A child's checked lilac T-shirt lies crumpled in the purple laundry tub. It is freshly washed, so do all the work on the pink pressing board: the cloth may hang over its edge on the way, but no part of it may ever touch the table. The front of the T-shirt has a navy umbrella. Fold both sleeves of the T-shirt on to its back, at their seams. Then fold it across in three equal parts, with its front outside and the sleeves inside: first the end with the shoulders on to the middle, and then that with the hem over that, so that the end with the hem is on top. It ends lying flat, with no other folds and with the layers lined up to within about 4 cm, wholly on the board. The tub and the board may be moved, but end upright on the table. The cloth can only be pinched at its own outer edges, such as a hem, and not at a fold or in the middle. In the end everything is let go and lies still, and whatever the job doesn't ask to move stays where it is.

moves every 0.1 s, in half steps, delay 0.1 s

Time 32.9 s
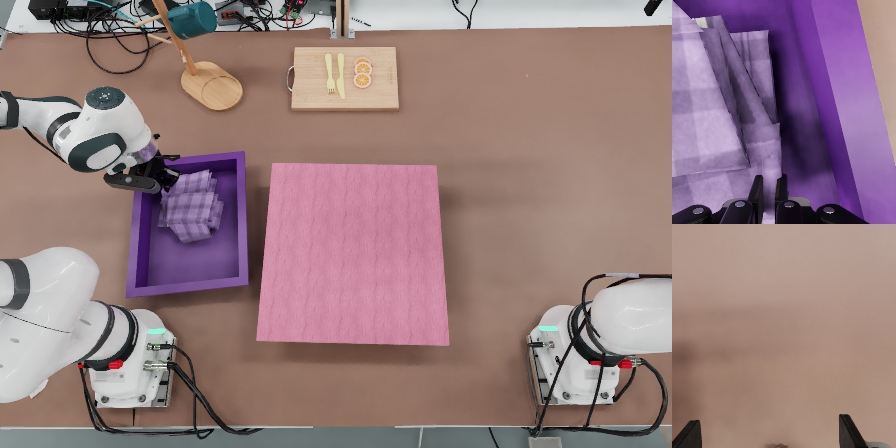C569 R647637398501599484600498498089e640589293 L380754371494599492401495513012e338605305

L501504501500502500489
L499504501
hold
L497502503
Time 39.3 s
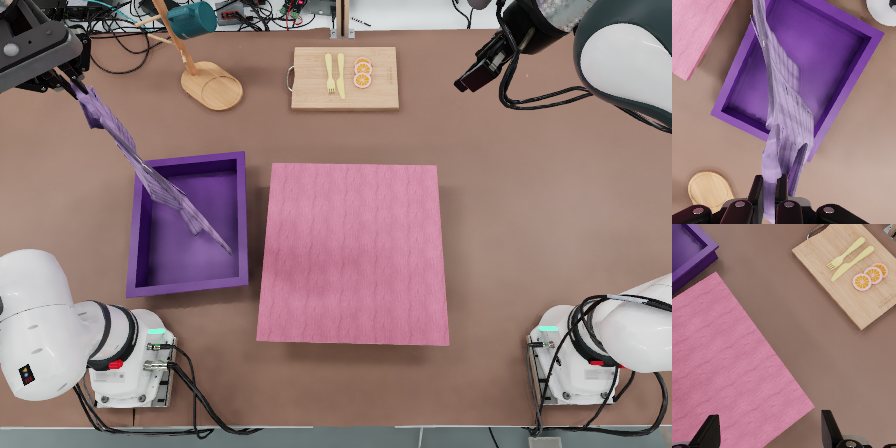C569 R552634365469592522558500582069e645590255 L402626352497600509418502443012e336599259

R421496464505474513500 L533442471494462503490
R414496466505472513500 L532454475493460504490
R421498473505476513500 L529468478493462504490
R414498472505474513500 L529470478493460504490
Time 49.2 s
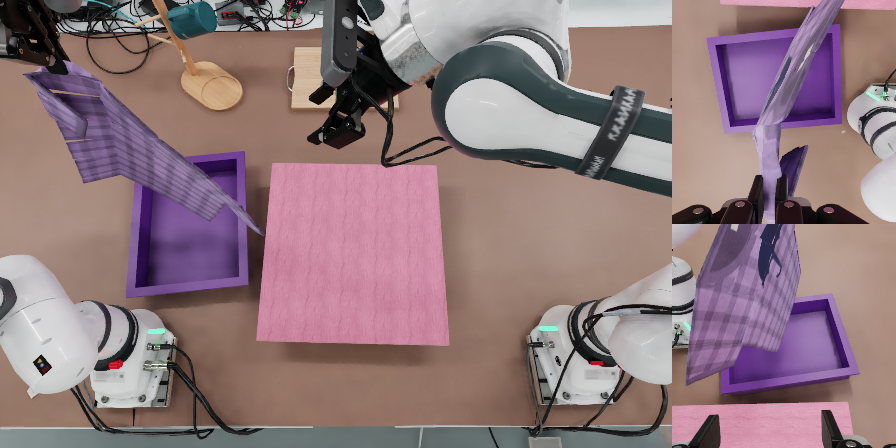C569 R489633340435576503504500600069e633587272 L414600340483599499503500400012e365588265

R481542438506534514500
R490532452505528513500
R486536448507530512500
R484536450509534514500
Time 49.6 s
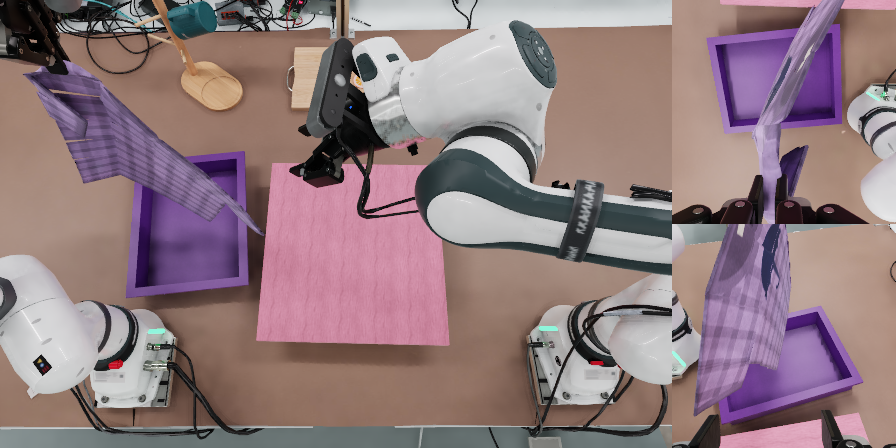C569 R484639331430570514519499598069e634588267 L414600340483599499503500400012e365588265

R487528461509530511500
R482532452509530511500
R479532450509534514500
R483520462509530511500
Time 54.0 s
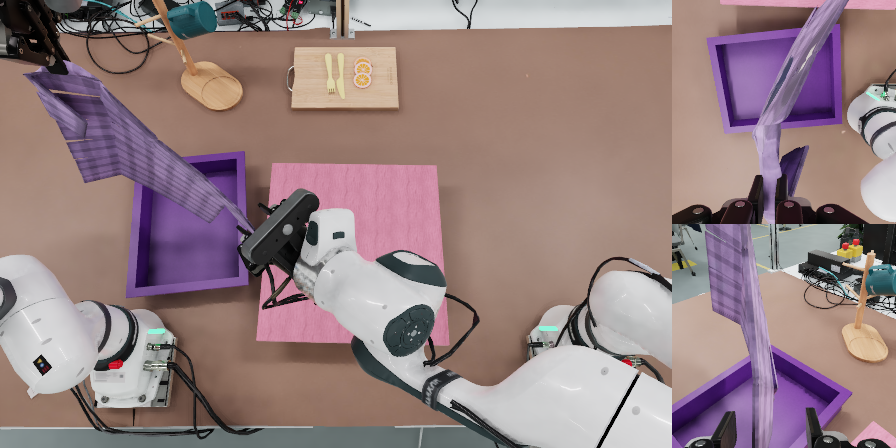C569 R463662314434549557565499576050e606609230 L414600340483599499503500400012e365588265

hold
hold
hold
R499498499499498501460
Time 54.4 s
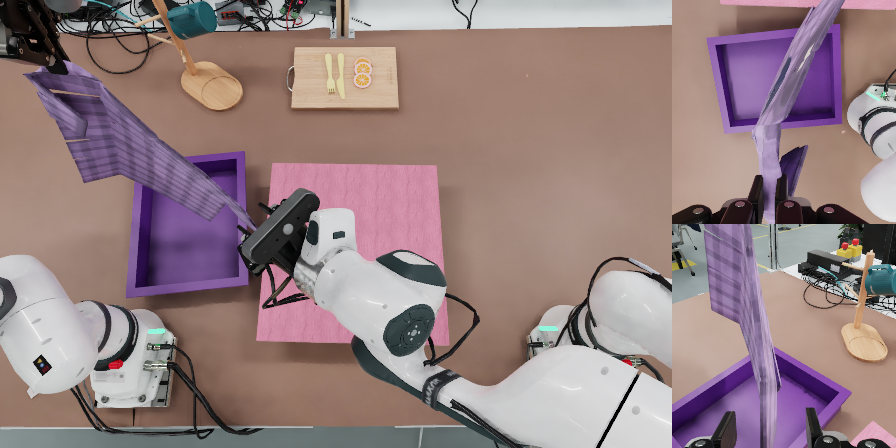C569 R463662314434549557565499576050e606609230 L414600340483599499503500400012e365588265

R499498499499498501460
R499498499499498501460
R499500499499498501467
R500500497499498501481
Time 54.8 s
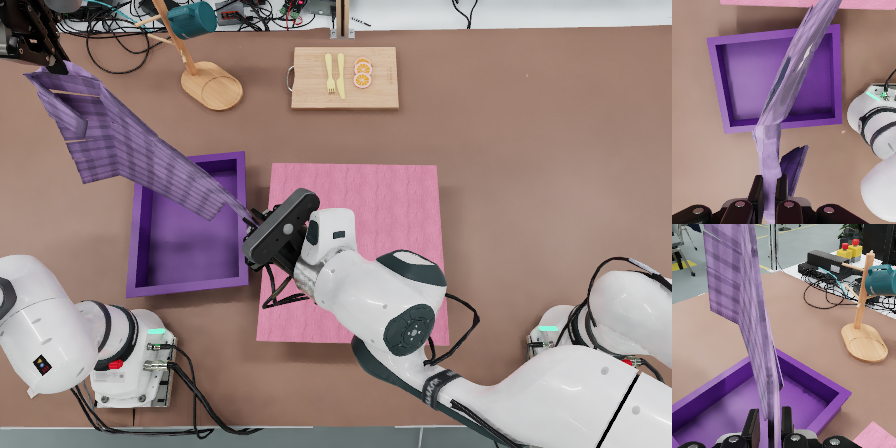C569 R463662314434548557565499576015e606609230 L414600340483599499503500400012e365588265

R500500497499500501488
R500502497500500500488
R500502497500500500488
hold
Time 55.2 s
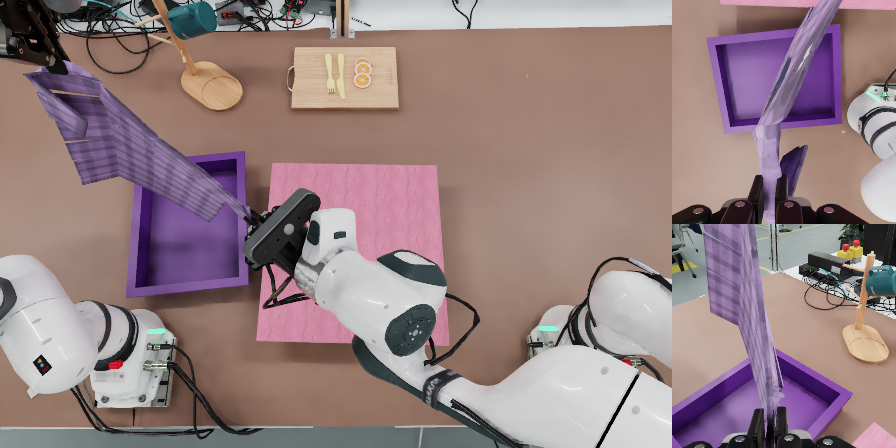C569 R463661314434548557565500576012e606609230 L414600340483599499503500400012e365588265

hold
hold
hold
hold
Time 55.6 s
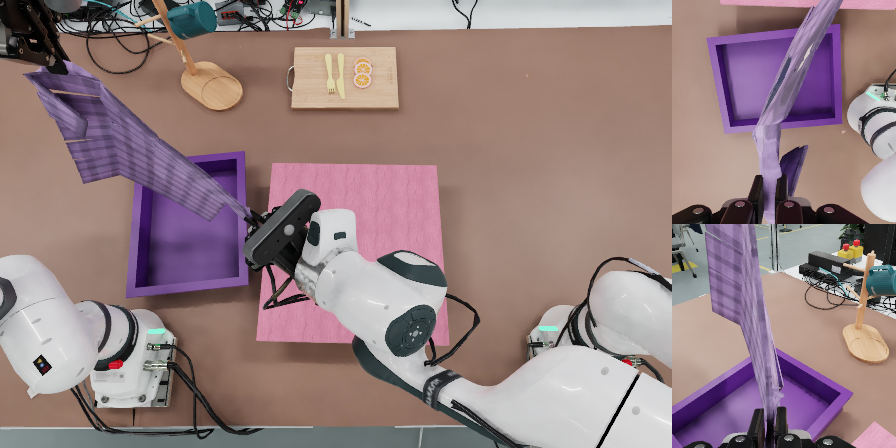C569 R463662314434548557565500576012e606609230 L414600340483599499503500400012e365588265

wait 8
R519484488496488493490 L502502489502516504490
R542468476491474486490 L505502477502530510490
R563454465484464479490 L509504464503544514490
R576458457476456472490 L507506455503552517490
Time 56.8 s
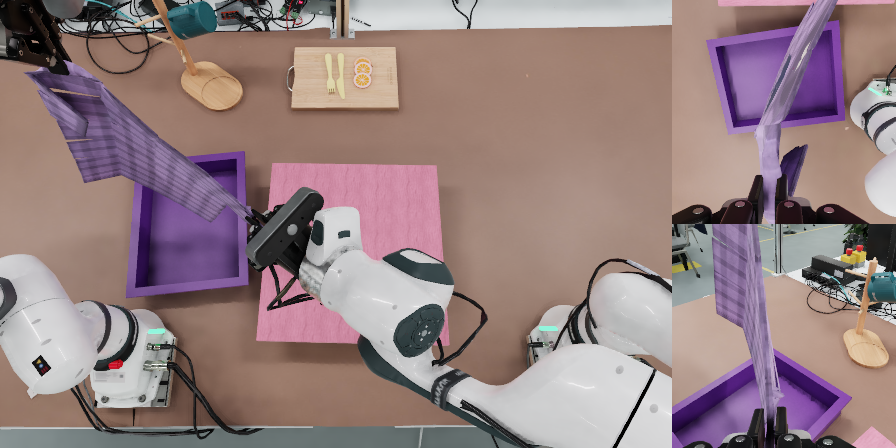C569 R465656313432548556562498578012e611605232 L416599340481598501496501400012e365588265

R575476455472454468490 L504508449502554518490
R550510462475460471490 L496510461500540514490
R543510460478460471490 L492512462500540514490
R523514470485472481490 L488512475499528510490
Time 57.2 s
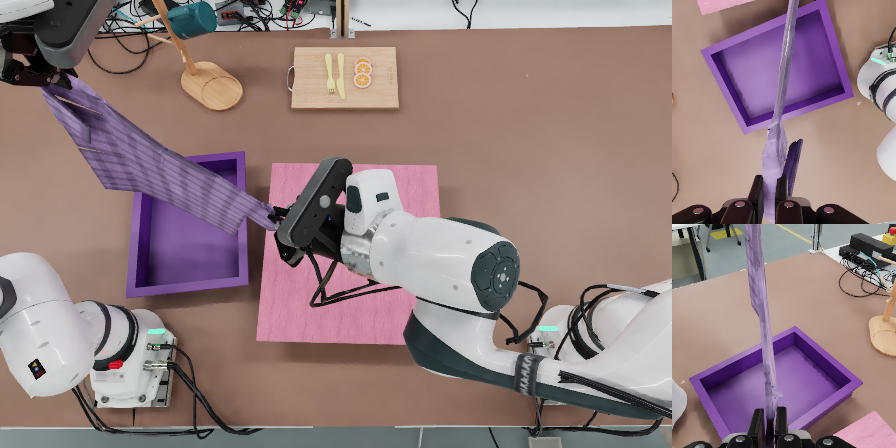C569 R476647309429559538547499588012e630592247 L419599334475597508473501404012e363589263

R533482468488476478490 L492514465497516500490
R543460466489480476490 L496514455494502489490
R550442464489480473490 L500514448492498482490
R555422464491480472490 L508516436489490473490
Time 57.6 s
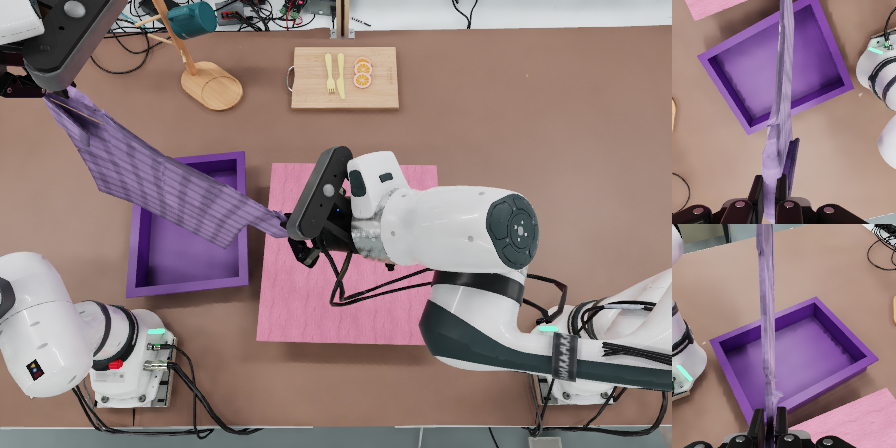C569 R481647306433569527537500593012e636589255 L418599331476596510467501406012e361589262

R562414463489478471490 L512516432489486468490
R561418461491478472490 L514518436488484466490
R565424454489476473490 L519520436489484465490
R569432447488476472490 L525524433489482465490
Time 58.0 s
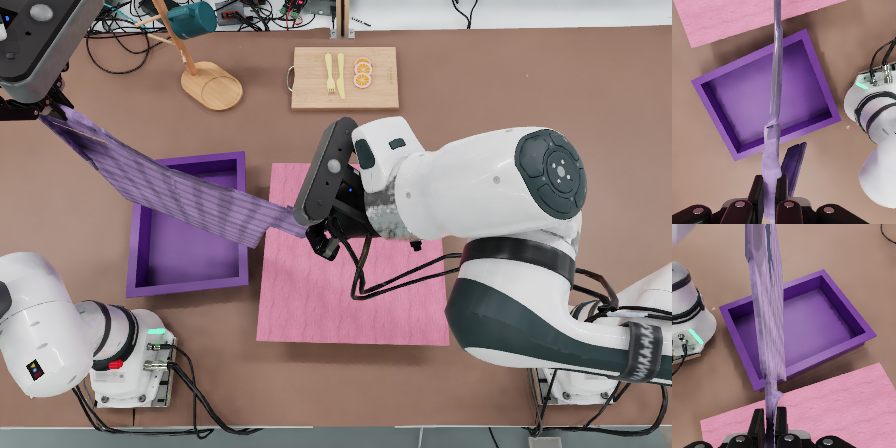C569 R490636304442579520531499595012e642589255 L420599322488599505473502404012e355591258

R563444447488476475490 L525524438489484468490
R563454441490478482490 L536530432491488475490
R565464437491480486490 L549534428494490480490
R570470434491482489490 L563536422495492485490
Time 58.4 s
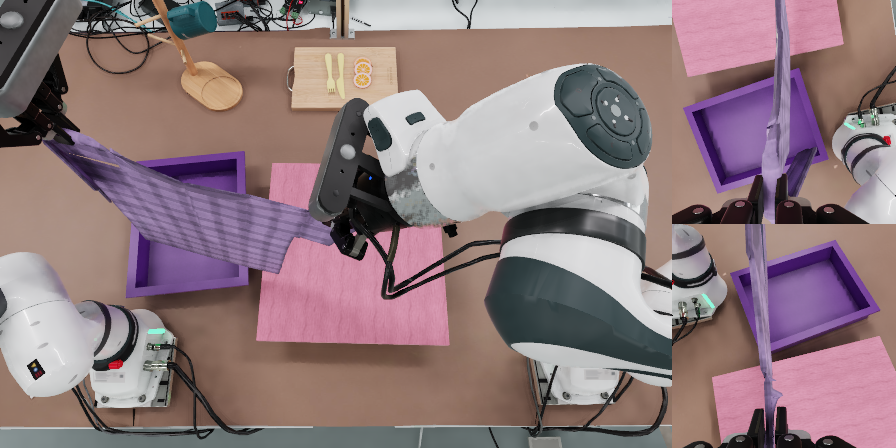C569 R499629300451586514525498597012e646590254 L424600314501600501480501402012e350594254

R556478443493484493490 L552532436495494490490
R560482439494484495490 L553532437495494490490
R567488434496484493490 L557532436494494489490
R580496427494484492490 L564534429494492486490
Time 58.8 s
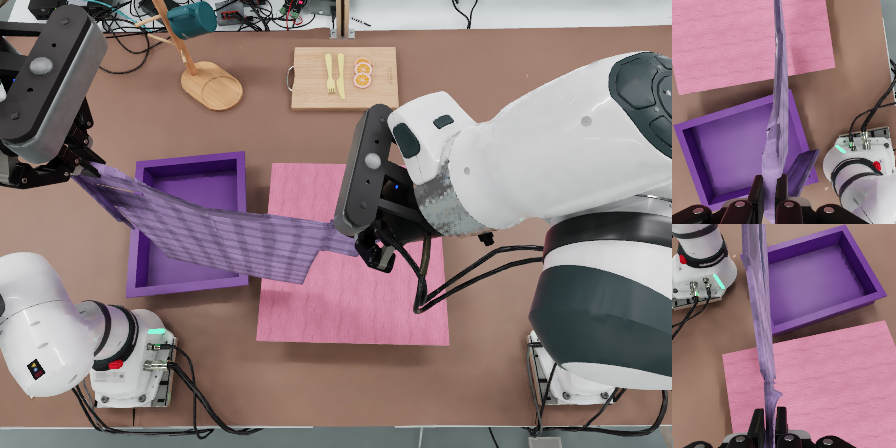C569 R507626295455589512522498598012e650591252 L432603306505600501483502402012e348595250

R567498437494486495490 L549530442495494487490e496516458
R572498435494486495490 L549530439497492489490e494516456
R576500434494484495490 L552530436495492487490
R583502429494484492490 L561532429495492487490
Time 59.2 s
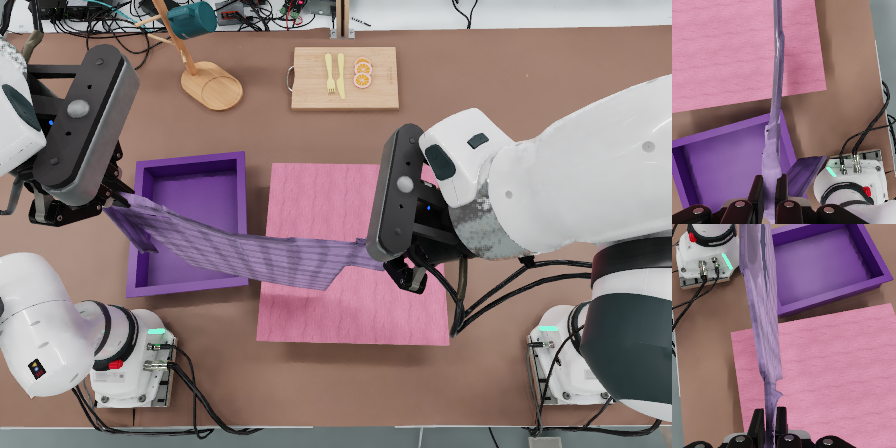C569 R515625288458590510519498598012e656593248 L441606298509600500485502401012e348596248

R566500438494484495490 L548528443497494489490
R569500436494484495490 L549528442497492489490
R571500433494484495490 L553528440495492487490
R581502428493484493490 L562530432494490486490
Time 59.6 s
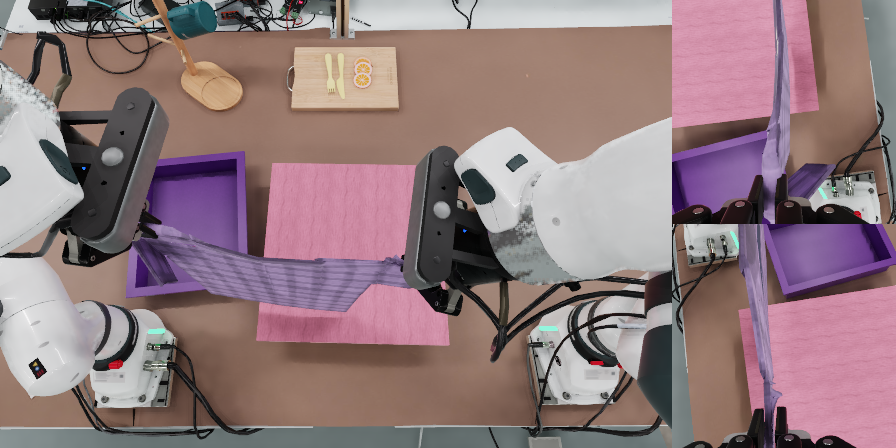C569 R524625282462592509517497599012e662596245 L449609289512599501487503401012e348597245

R567500437493484496490 L548526446494492489490
R570500434493484496490 L549528445494492489490
R573502431493484496490 L552528442494492489490
R581502425493482493490 L562530434494492486490
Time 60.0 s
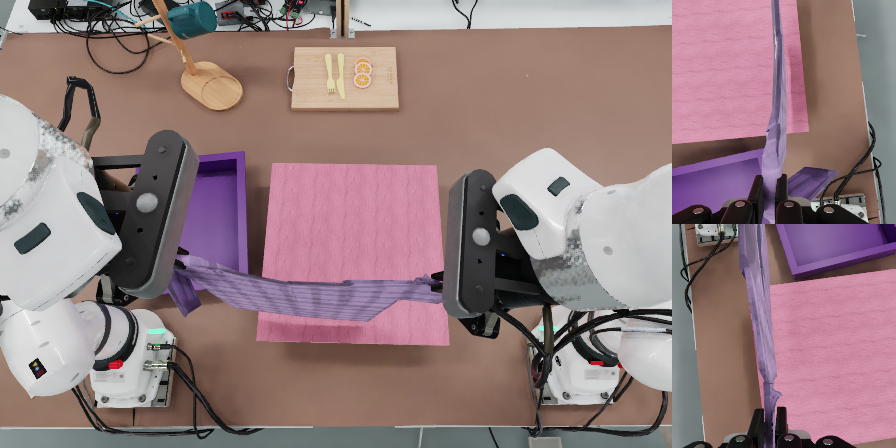C569 R533625276465593507515498599012e668599243 L457612281516599501490502401012e348597243

R565502437493484496490 L546526448494492489490
R567500434493484496490 L548526446494492489490
R570502431493484496490 L552526445494490489490
R578502425493484493490 L562526437495490487490
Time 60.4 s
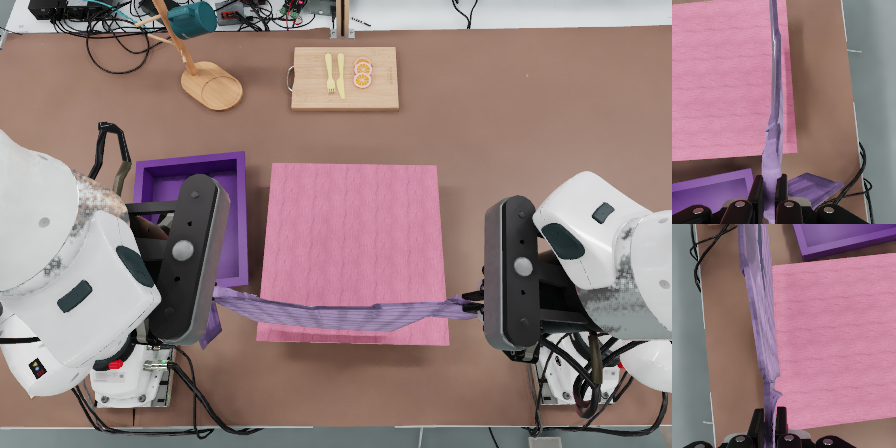C569 R542625270469595506512498599012e674602242 L465615273520598501492502400012e348598242

R563502436493484496490 L547522450495492490490
R553498426494486497490 L541518442494492492490
R543498419493488499490 L534512441494492492490
R538498415491488497490 L533508438493494490490
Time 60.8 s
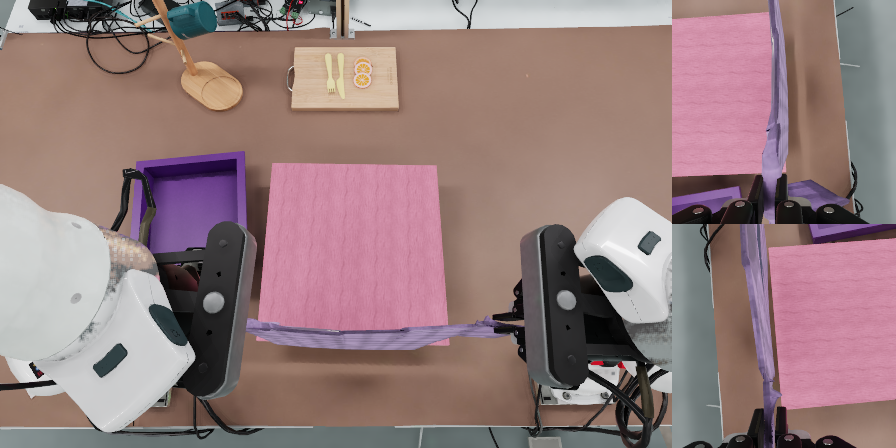C569 R550624264471596505508497600012e679605241 L472618264523597501494503400012e349598240

R529500428493490499490 L525506453494494492490
R519498430494492500490 L514502459494496495490
R511496433494492500490 L506496462493496496490
R508496433494494500490 L503492462493496496490
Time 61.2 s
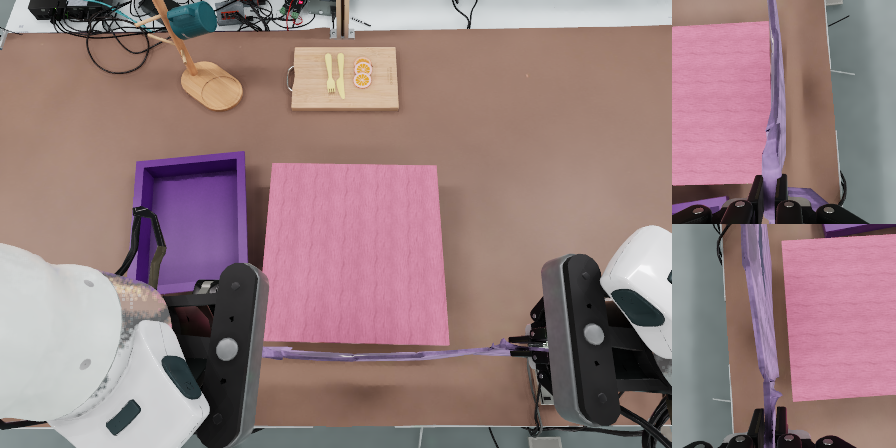C569 R554624257472596504507498600012e681607241 L475619257525597501495503400012e350599239

R508494436496494499490 L502490463494496495490
R509492440496494499490 L500492467494496497490
R510492443493492499490 L499494469494496497490
R508492445493492499490 L499494472494496497490
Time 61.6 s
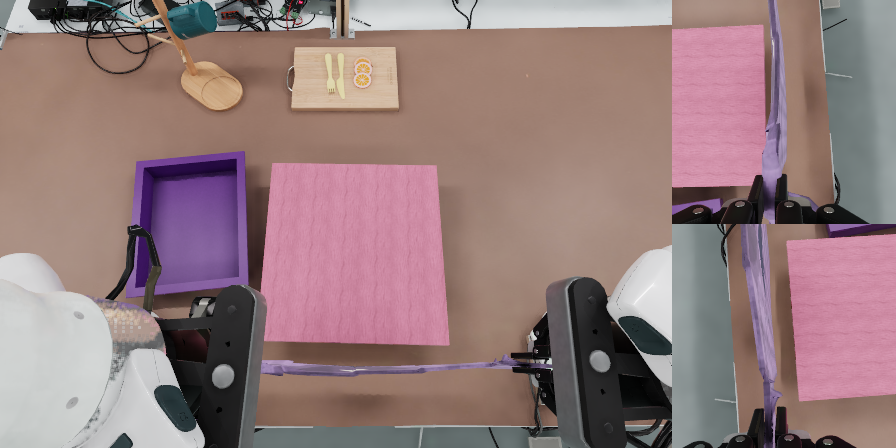C569 R553624253472596504507498600012e681607240 L476618253526597502496503400012e349599238

R508492447493492499490 L499494472493498499490
R507494446496492499490 L498494473493498499490
R508494450496492499490 L496496477493498499490
R507496455494494497490 L497496483493496499490
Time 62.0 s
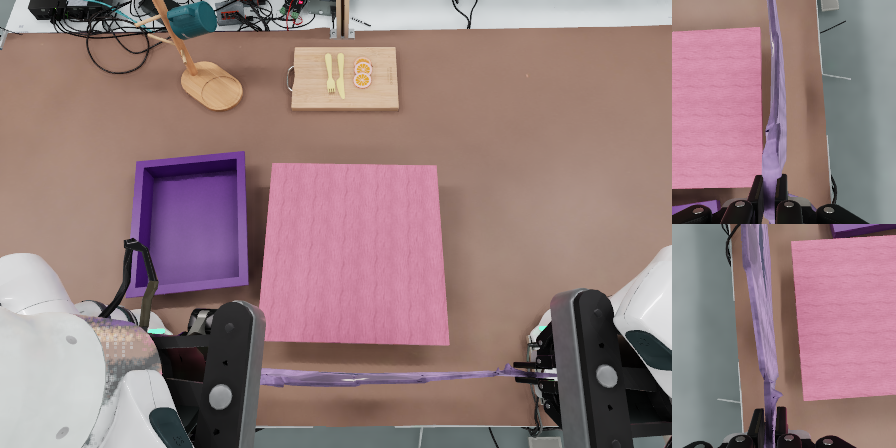C569 R554623251471596504507498600012e681607240 L476617250526596502496503400012e349599238

R509496459493494499490 L495498487493496499490
R507496463493494499490 L495498487493498499490
R507498463493492499490 L494498489493498499490
R509498464493492499490 L495498490493498499490
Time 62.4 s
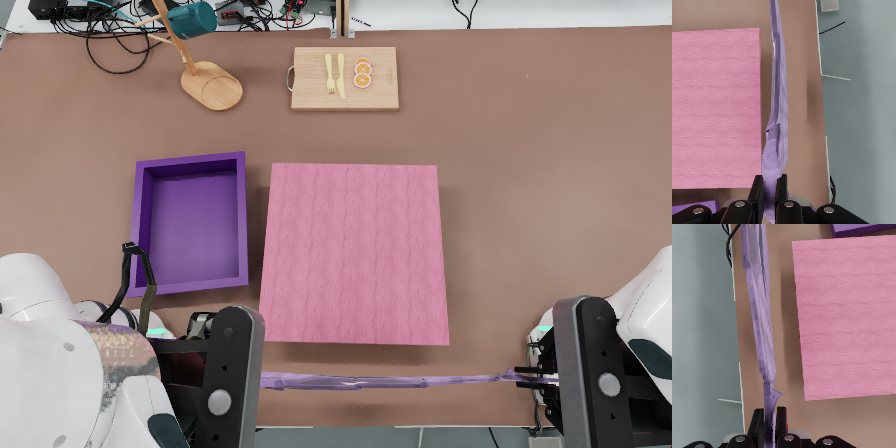C569 R554623249472596504507498600012e681607240 L476617249527596501496503400012e349599238

R508496471496494499490 L494498495
R504498484
R501498496
hold
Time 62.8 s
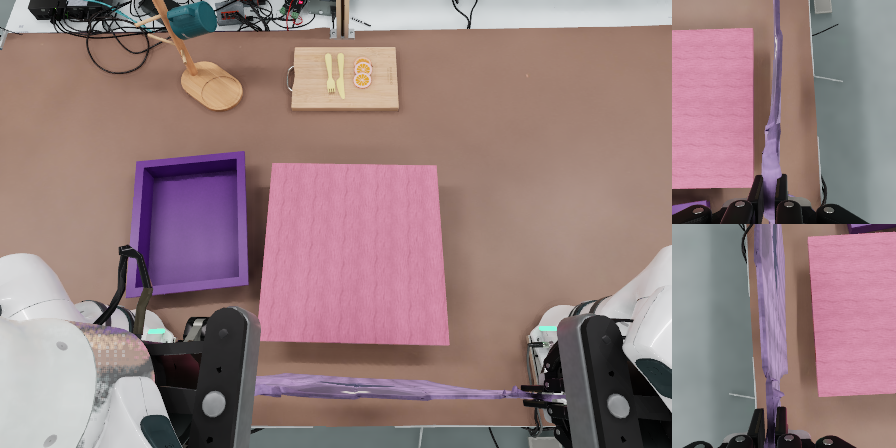C569 R555623245472596500505501600012e681608239 L475617248527596499497500400012e349600237

R499500507
R500500506 L501504501
L501504501
L501504501
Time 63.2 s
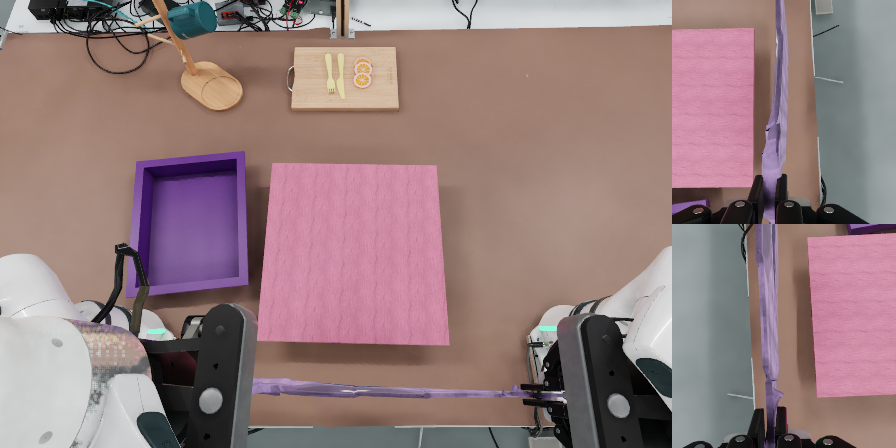C569 R555623245472596501504501600012e681608238 L475616248527596499498500400012e349600236

L503504500
hold
hold
R500530500 L501530501
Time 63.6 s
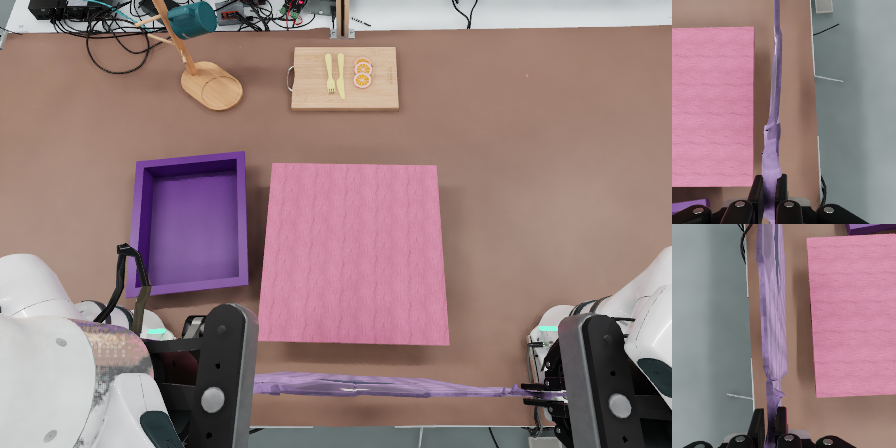C569 R555623245472596501504500600012e681608237 L475617248527596499498500400012e349600236

R499560501 L503560503
R499576504 L503574506
R498592514 L502586513
R498598523 L498590517
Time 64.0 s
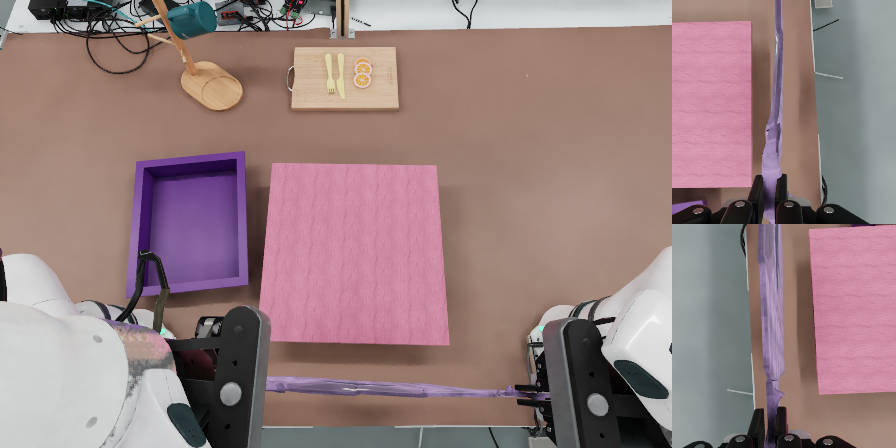C569 R555629245474597500504501600012e682609237 L476624249525597499497499400012e348601235

R501580520 L496570516
R503566538500498506490 L495556534
R503554555500498506490 L496542554
R502542559500498506490 L499532559
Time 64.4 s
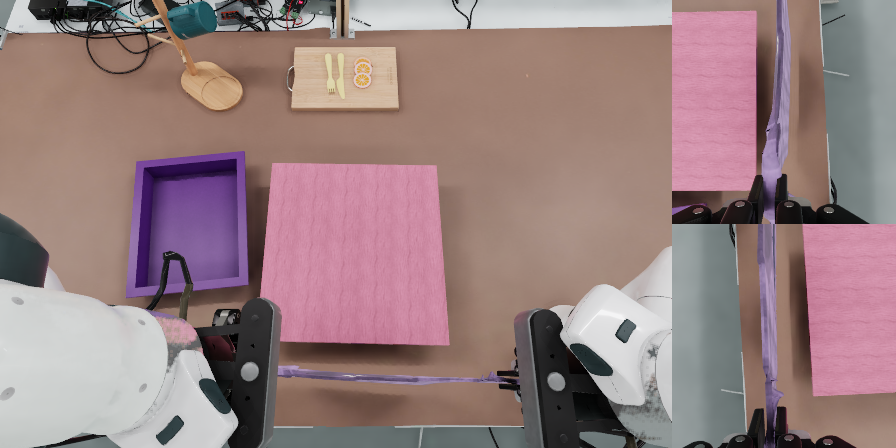C569 R555640250474597501505500600012e684613235 L476636253525597499498500400012e346603233

R502532574500498506490 L499522574
R504522586 L500514585
R503518599 L502510595
R504512583 L501504575
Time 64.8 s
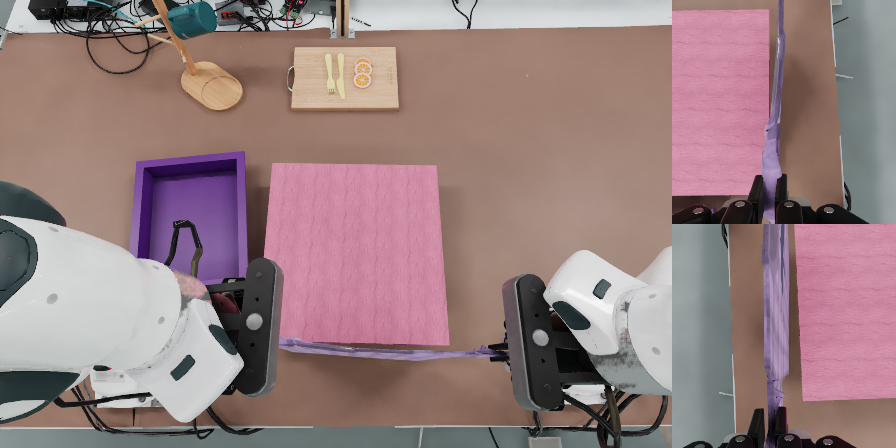C569 R555644259473596498504503600012e685613235 L476640264527596497498498400012e345603233

R506516588506500503490 L504508578
R504518592507500501490 L505512582506502503490
R505522603508500500490 L509518596506502503490
R503520582507500498490 L511516576504502504490
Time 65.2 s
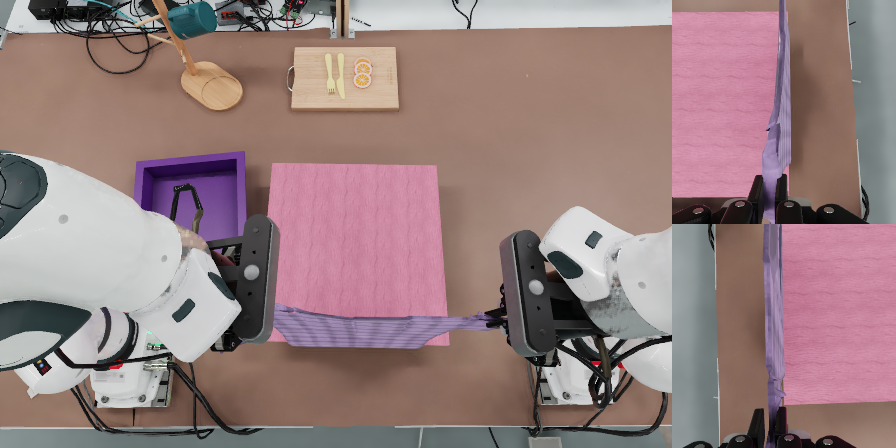C569 R555646270471596498504503600012e685613235 L475641275529596498498498400012e346603234

R501528583 L512524577500502506490
R498534586503498497490 L515530580500504506490
R496542598 L516536591499504507490
R495536578 L515528572499504507490
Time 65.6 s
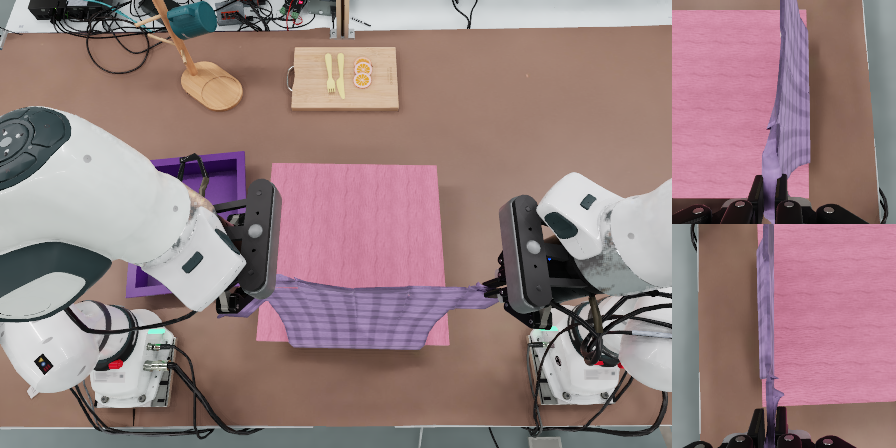C569 R556648281470595498504503600012e684612235 L475644286529596497499498400012e349601235

R493544578497498494490 L515536572493504507490
R491550580490498493490 L516542573489504506490
R490558589486498495490 L517550584485504505490
R491550574490498493490 L516542567487502505490
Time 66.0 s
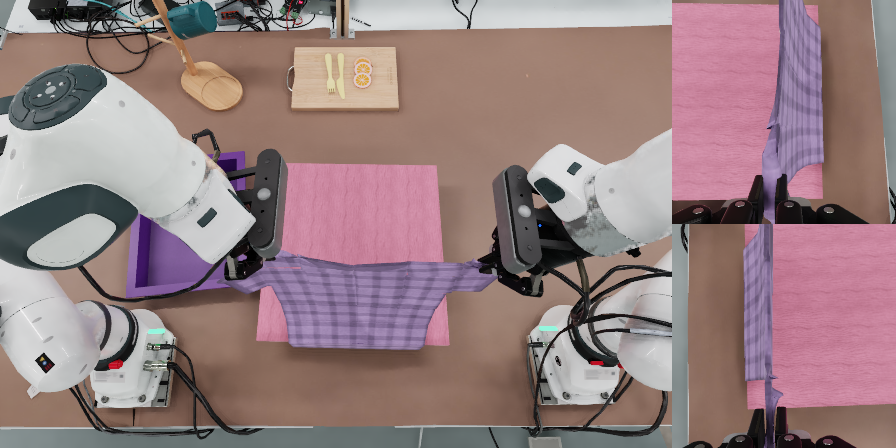C569 R557652290469595495505507600012e682610237 L475648296529596493498493400012e353597240

R490558572487498493490 L519548564486502506490
R489564570486496492490 L522554562485504505490
R490572575484496493490 L522562567482504505490
R491564563487496493490 L521552553483504503490
